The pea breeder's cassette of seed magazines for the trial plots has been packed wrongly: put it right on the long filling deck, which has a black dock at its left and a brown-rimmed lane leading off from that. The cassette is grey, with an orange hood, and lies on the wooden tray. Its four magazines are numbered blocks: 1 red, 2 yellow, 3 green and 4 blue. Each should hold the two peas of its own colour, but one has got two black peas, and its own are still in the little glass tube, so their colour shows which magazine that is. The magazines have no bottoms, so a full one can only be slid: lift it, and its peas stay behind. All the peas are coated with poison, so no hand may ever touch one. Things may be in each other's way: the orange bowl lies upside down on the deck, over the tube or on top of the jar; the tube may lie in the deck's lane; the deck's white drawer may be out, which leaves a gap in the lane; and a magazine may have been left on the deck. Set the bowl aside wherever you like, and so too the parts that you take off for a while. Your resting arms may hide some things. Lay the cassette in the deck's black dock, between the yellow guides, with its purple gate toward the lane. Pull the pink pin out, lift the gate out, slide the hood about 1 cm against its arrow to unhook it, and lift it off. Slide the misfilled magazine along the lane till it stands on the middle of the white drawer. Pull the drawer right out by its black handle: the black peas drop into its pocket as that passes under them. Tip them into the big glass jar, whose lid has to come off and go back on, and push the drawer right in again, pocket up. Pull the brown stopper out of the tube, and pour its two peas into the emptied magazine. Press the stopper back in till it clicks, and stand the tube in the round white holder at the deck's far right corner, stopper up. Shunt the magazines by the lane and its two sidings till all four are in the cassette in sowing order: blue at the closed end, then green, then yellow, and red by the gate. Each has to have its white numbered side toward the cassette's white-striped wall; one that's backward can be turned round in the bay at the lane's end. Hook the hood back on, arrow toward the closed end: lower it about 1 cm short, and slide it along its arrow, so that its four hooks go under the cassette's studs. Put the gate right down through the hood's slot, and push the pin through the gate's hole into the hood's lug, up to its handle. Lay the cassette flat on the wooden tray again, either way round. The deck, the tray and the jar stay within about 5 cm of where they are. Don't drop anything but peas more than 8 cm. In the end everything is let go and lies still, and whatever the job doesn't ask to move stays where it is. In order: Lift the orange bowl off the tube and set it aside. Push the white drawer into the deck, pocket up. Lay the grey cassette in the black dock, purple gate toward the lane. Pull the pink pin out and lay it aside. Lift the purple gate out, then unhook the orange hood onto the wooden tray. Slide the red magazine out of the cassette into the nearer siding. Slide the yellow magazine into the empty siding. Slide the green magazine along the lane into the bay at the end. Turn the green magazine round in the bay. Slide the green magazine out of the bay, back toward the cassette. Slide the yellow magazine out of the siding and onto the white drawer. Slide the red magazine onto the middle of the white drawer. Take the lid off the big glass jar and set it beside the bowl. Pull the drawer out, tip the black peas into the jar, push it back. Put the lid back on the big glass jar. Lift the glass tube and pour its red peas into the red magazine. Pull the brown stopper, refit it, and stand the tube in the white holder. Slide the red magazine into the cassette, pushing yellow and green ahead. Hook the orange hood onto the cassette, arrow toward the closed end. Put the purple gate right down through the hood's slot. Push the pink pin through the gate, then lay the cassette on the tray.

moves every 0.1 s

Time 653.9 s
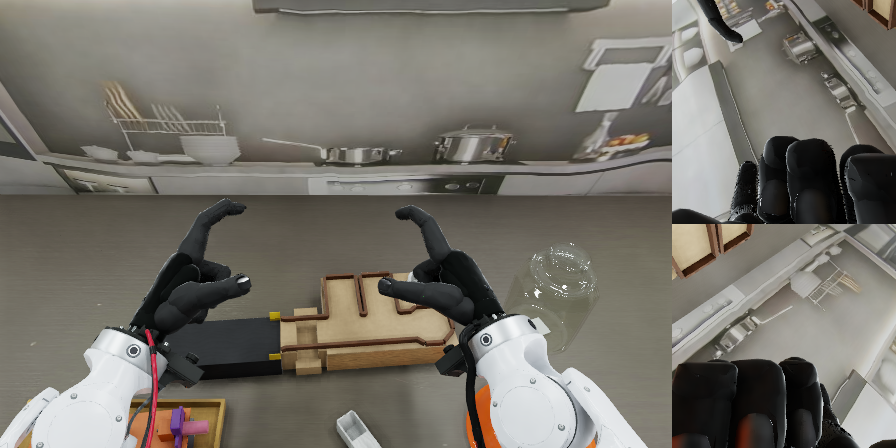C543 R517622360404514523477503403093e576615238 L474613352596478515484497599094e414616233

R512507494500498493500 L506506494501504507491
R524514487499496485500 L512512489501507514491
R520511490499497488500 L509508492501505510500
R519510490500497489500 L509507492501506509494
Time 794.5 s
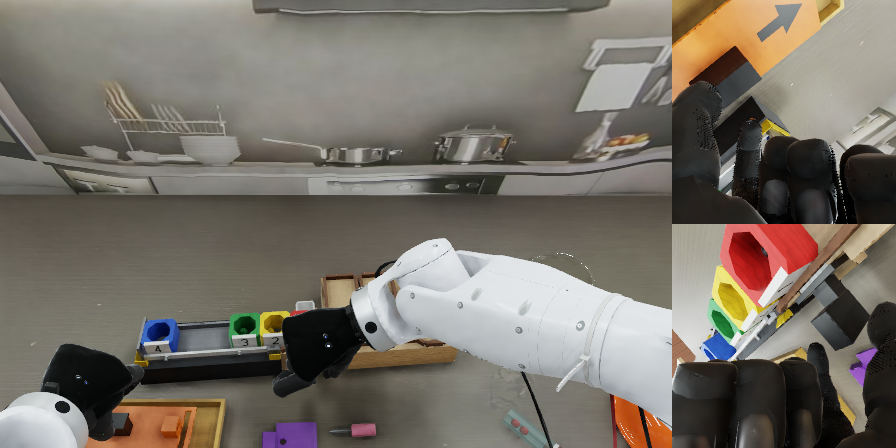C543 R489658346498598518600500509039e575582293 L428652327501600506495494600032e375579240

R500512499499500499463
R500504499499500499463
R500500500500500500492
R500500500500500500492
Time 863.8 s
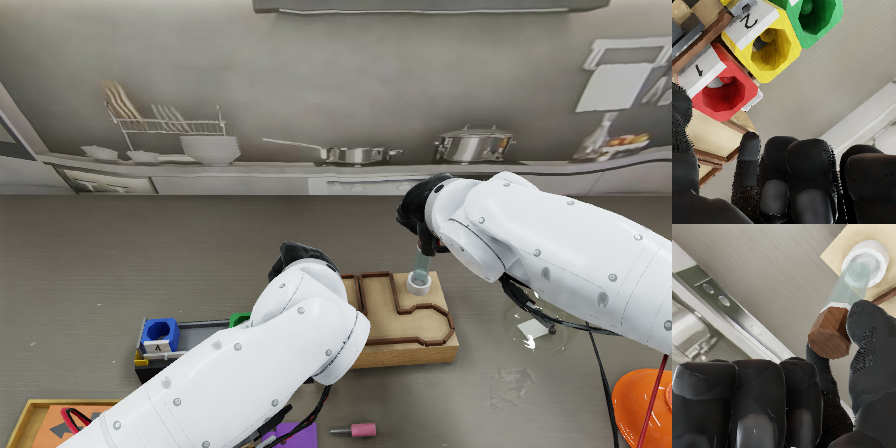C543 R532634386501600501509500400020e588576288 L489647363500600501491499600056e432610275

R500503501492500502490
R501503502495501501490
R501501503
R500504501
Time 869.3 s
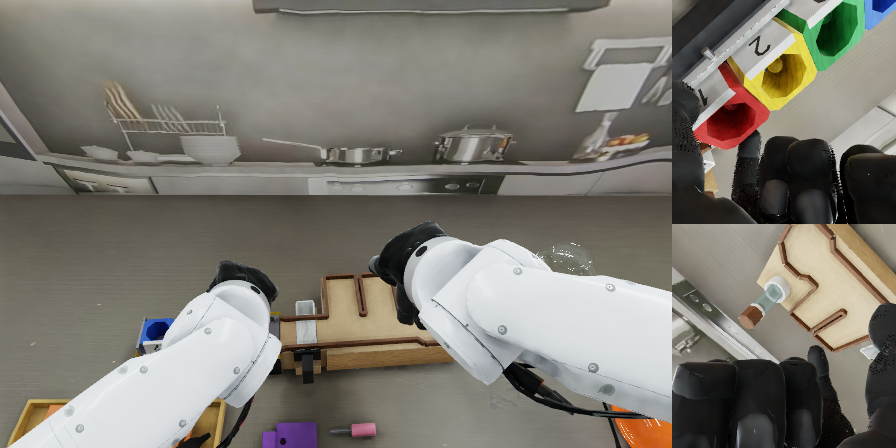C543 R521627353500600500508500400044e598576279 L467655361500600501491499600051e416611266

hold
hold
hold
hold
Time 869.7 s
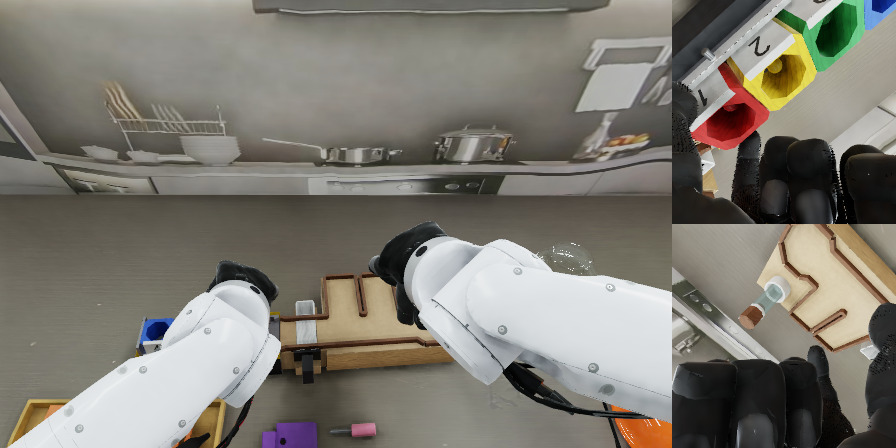C543 R521627353500600500508500400044e598576279 L467655361500600501491499600053e415610266

L492485492
L482470483
L475477480501501500500
L474492478501502500500
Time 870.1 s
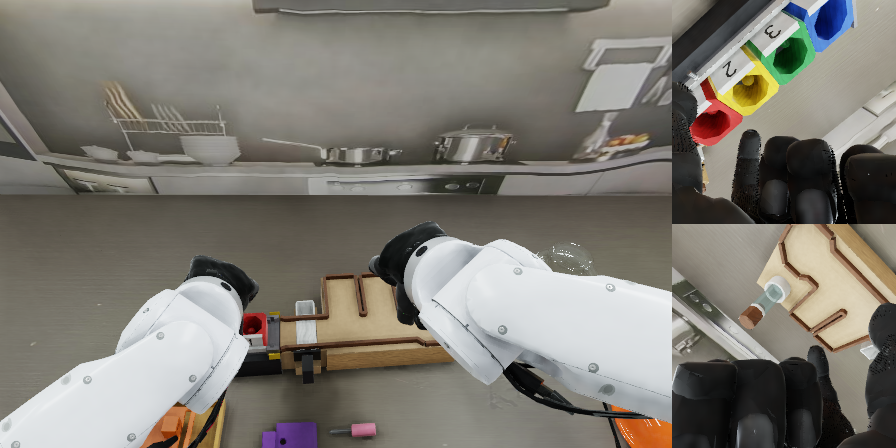C543 R521627353500600500508500400044e598576279 L459647355500600501492499600053e407608261

L473501475500502500500
L482500484
L482500484500501500489
L477500479500502500489
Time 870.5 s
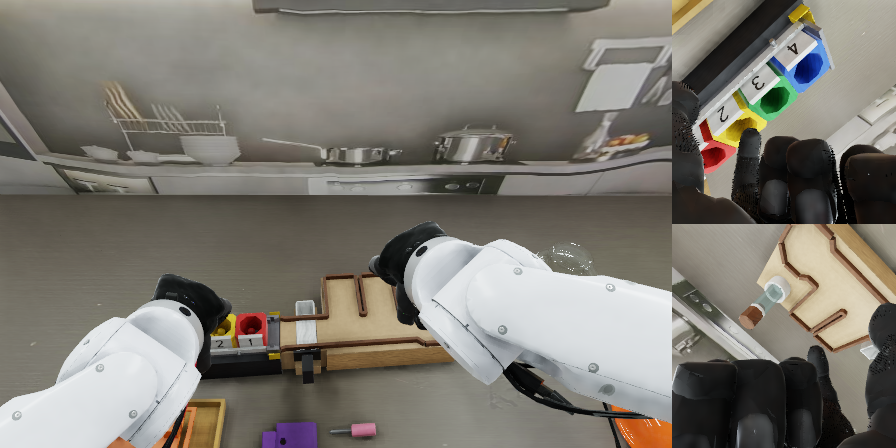C543 R521627353500600500508500400044e598576279 L451647347500600501495499600048e398605253

L471501476
L482500484
L482502484500501500494
L477503480500502500494
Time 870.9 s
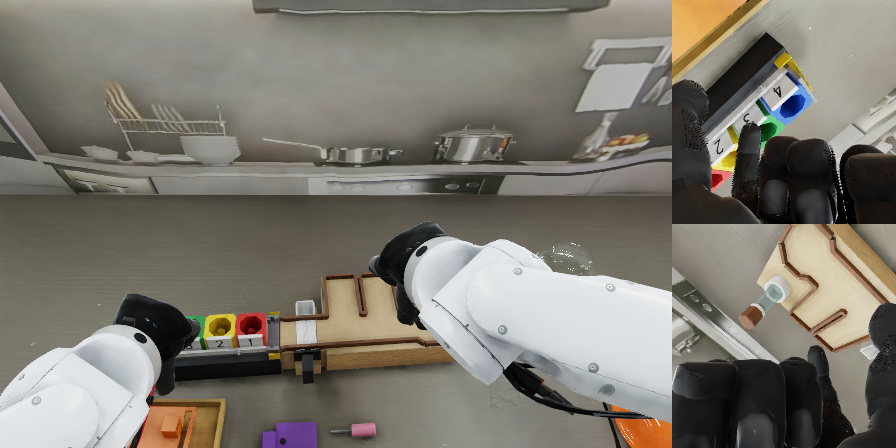C543 R521627353500600500508500400044e598576279 L442647339501600501497499600040e389599245

L472505477
L482503484
L486506487
L487507489500501500500
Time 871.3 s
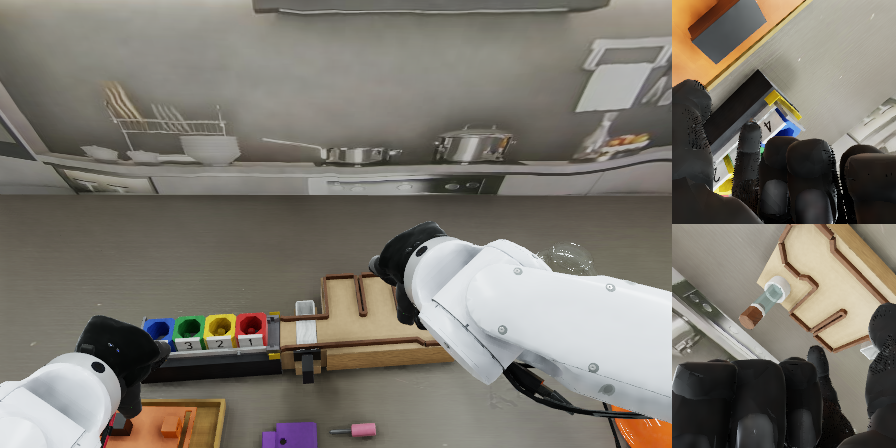C543 R521627353500600500508500400044e598576279 L435649333500600501498499600039e382592239

L487508488
L489506491
L491505493
L493503494
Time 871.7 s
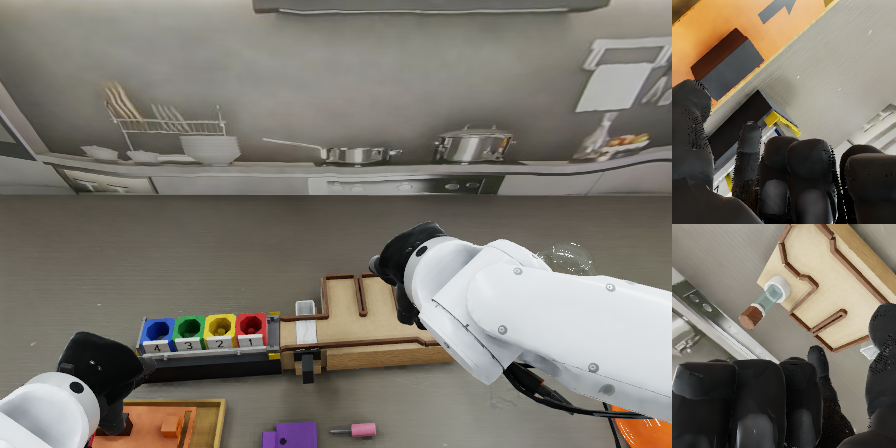C543 R521627353500600500508500400044e598576279 L431652329500600500499500600039e379587236

L494503495500501500500
L495503496
L494503496
L494503495
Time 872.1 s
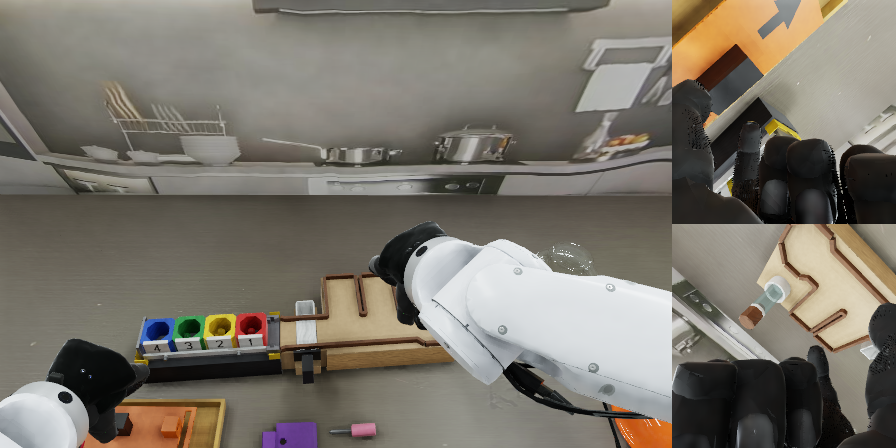C543 R521627353500600500508500400044e598576279 L429653327500600501500499600039e378585234

L495502497
L498501499
hold
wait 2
L500508500
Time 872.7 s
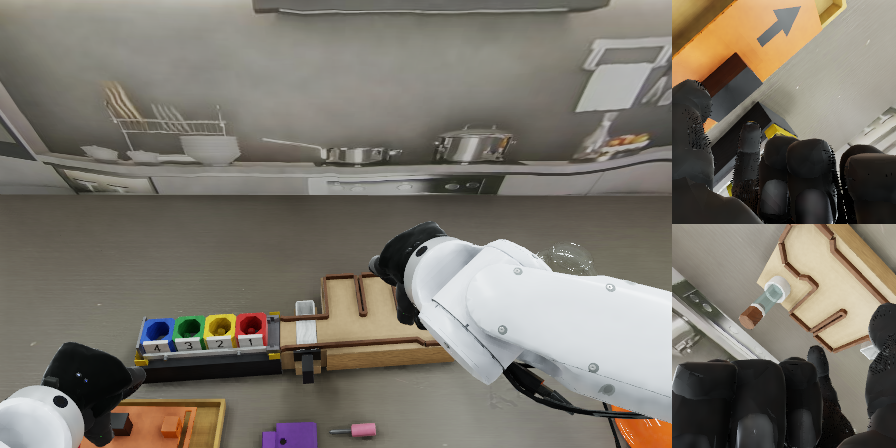C543 R521627353500600500508500400044e598576279 L428653327500600501500499600039e377585234

L500515500
L500520499
L500519500
L500511500500500500463
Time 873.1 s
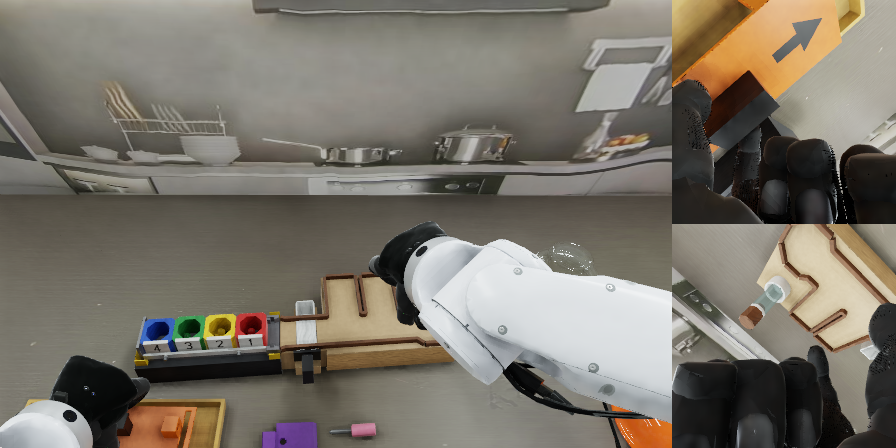C543 R521627353500600500508500400044e598576279 L428660327500600501500499600026e379588233

L500504500500500500463
L500500501500500500492
L501500501500500500492
L501500501500500500492
L505478506
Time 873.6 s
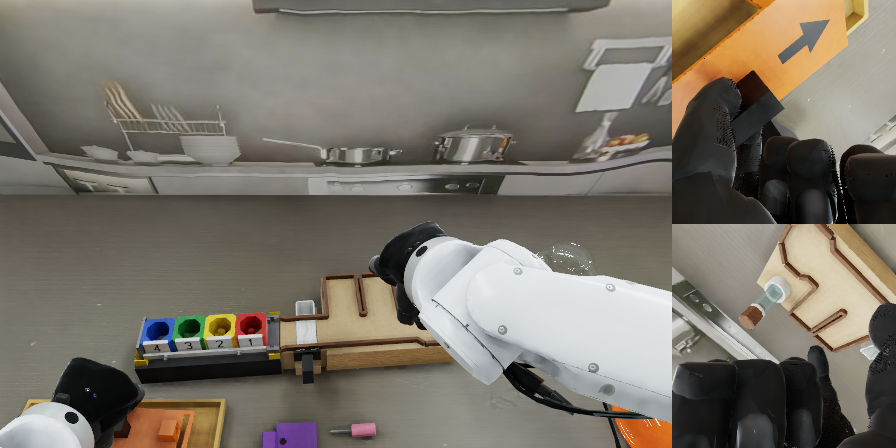C543 R521627353500600500508500400044e598576279 L428660326500600499499501600012e380589234

L509457511
L519449526503499500492
L526455533
L529466532502499499492
